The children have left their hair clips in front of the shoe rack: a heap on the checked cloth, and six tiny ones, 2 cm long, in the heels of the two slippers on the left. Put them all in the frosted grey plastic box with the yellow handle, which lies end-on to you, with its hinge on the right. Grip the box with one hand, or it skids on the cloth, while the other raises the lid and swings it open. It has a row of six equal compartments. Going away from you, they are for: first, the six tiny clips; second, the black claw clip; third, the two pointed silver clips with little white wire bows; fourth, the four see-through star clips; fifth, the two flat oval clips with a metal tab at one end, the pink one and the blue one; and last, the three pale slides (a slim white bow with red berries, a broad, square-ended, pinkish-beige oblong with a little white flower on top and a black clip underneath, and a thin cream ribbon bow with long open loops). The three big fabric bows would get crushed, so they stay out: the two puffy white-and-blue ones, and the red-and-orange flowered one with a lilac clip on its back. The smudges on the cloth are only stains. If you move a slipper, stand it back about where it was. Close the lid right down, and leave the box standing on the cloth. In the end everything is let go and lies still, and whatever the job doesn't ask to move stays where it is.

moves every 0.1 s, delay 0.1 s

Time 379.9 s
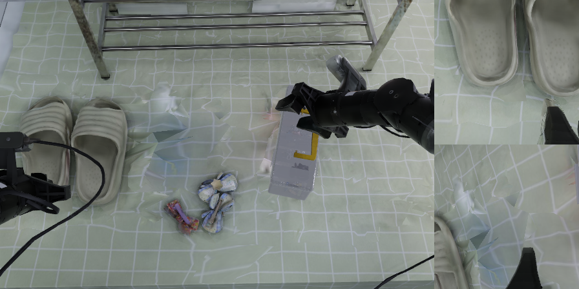C563 R535662350445576535571565472054 L428650309499586551600499503020

R495505505502500498500
R496502504
R496502503
R496504503
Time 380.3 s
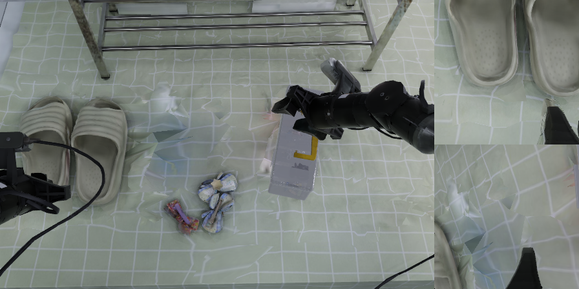C563 R534665350446576535572564472054 L428650309499586551600499503020

R496505504
R496505503
R497504502
R498504501
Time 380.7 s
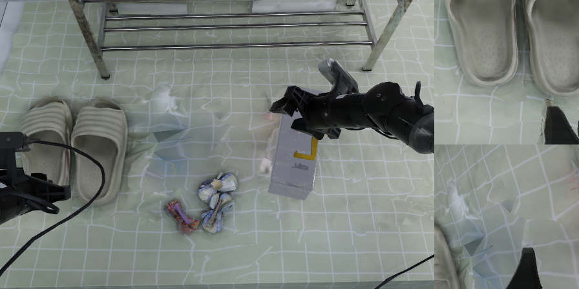C563 R533666351446576536572564473054 L428650309499586551600499503020

R499504500
R499504499
R499504499
R499504499
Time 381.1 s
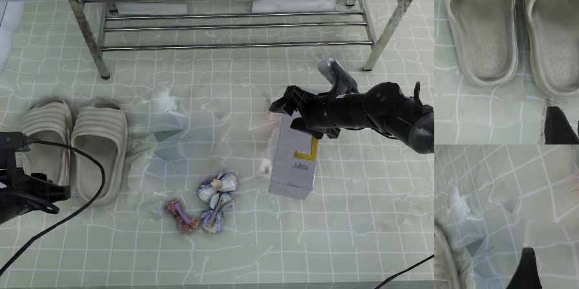C563 R533666351445576536571565473054 L428650309499586551600499503020

R500503499
R500503499
R500503499
R500503499
R500503499
R500503499
R500502499
R500502499
R500502499
R500502499
R503489496
R506476494
